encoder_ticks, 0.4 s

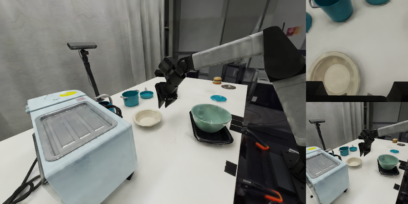R joints -6 122 104 -36 3 25, 521 -46 86, 58 -11 -81, -46 -86 -21, 39. Camera 265 423 388, 50 -73 -46, -84 -54 -5
1979,3437,3231,1640,2082,2332,39

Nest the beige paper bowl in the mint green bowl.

1970,3465,3270,1630,2067,2348,38
